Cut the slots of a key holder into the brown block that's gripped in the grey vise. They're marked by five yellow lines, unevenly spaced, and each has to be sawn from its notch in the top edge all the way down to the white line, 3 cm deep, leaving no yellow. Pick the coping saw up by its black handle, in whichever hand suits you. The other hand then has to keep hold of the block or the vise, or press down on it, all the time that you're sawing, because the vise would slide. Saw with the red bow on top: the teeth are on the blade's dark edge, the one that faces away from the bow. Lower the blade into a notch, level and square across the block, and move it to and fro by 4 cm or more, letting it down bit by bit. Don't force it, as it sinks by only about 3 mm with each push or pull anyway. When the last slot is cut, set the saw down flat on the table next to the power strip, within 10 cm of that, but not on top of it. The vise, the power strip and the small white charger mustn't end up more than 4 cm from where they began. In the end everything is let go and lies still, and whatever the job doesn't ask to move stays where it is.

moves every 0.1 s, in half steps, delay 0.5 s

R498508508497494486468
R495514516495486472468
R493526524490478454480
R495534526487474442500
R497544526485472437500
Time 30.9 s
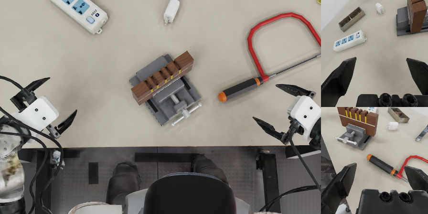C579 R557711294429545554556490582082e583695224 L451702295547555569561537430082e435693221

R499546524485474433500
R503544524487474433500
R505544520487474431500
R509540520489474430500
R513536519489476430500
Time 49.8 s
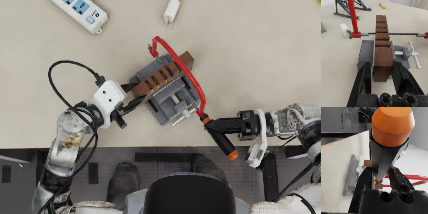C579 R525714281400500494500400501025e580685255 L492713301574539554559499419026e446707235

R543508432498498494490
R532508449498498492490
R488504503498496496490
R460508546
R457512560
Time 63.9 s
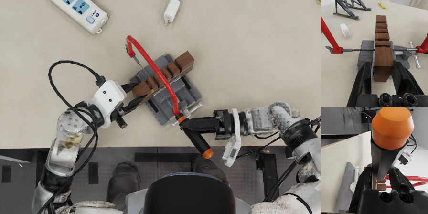C579 R511715282400503494497400504025e577691255 L492713301574539554559499419026e446707235

R515426473504500506490
R518446463
R518468455
R508498448
R496512448
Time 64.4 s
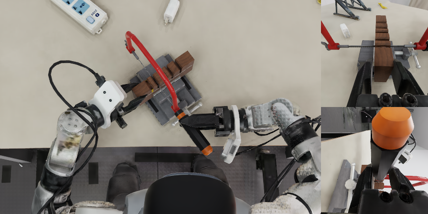C579 R512712282400503495497400502025e577690255 L492713301574539554559499419026e446707235

R490510464
R495506484
hold
R500504498
hold
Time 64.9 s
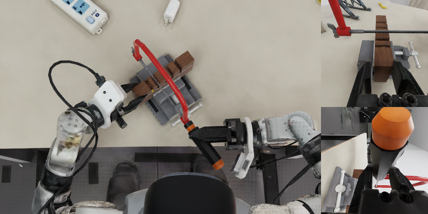C579 R515705274400501495499400502025e584686247 L492713301574539554559499419026e446707235

hold
R502516496
R500528496500502502490
R500534498498502500490
R500532502496502498490
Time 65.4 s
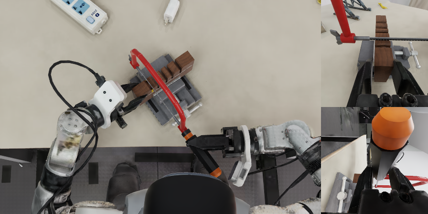C579 R514705271400501495499400500025e584687244 L492713301574539554559499419026e446707235

R479522533
R459516562
R457516564
R470516549494502496490
R508514494494502496490
R538512448
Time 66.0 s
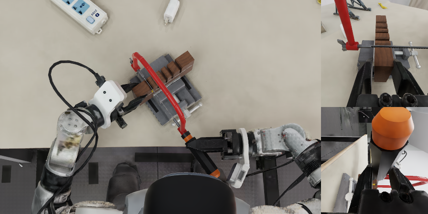C579 R514710271400500496500400500025e583690245 L492713301574539554559499419026e446707235

R543508436
R532512449504498494490
R494510504504498496490
R464510550
R457516562
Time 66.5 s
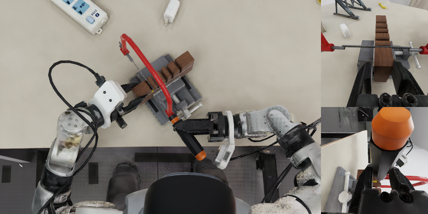C579 R509711278400499496501400503025e577693252 L492713301574539554559499419026e446707235

R468516547494500496490
R510516492494500496490
R538512448
R543510434
R530514449502498494490
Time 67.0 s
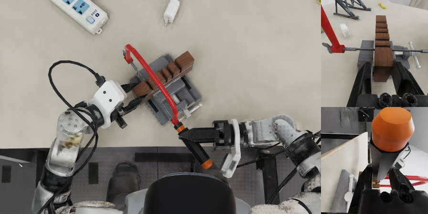C579 R510712277400500496500400499025e580692248 L492713301574539554559499419026e446707235

R492510504
R462510548
R457514560496498494490
R472514545492500494490
R510512490492500494490
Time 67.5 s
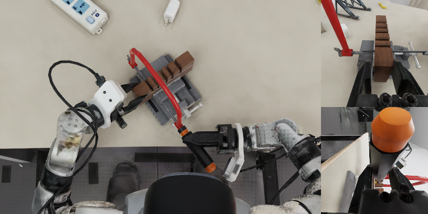C579 R513714273400499497500400503025e580692248 L492713301574539554559499419026e446707235

R538508448494502494490
R545506436498500494490
R532504451500498494490
R492506504
R462508548
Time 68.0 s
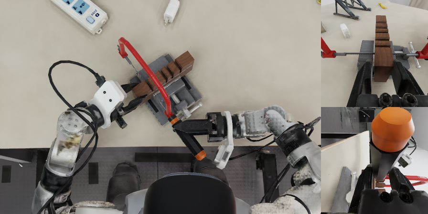C579 R508715280400500496500400502025e576694253 L492713301574539554559499419026e446707235

R457512560496500496490
R470512547492502494490
R508508492494500496490
R538504448
R543500432
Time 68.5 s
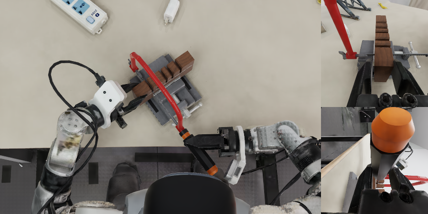C579 R512714274400502496498400503025e581692246 L492713301574539554559499419026e446707235

R530502445
R492504502
R462506548
R457510560
R468510545494502498490
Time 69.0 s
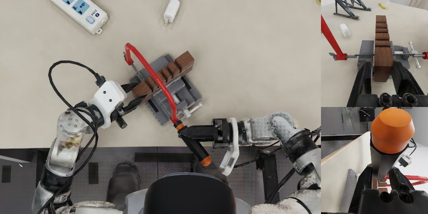C579 R512715276400502497498400506025e578693250 L492713301574539554559499419026e446707235

R487508523496502498490
R495504512502500500490
R504480496506500502490
R508458490510500504490
R511436477506500506490
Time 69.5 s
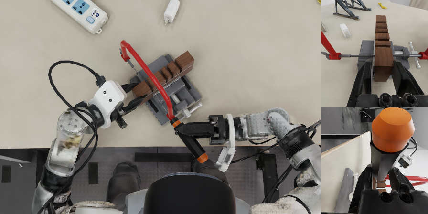C579 R508715279400502495498400503025e577693252 L492713301574539554559499419026e446707235

R513424475504500506490
R513440475
R509456476
R503478486e507500486
R502488494e502506492
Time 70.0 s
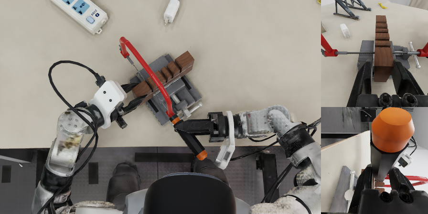C579 R509712280400502496498400501025e577692252 L492713301574539554559499419026e446707235

R498492500
R500496500
hold
hold
hold
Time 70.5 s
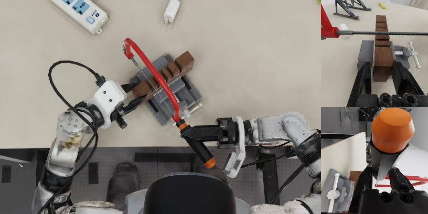C579 R511703275400501496499400500025e583688248 L492713301574539554559499419026e446707235

hold
hold
hold
L498502500500498500524
L498502500500498500524
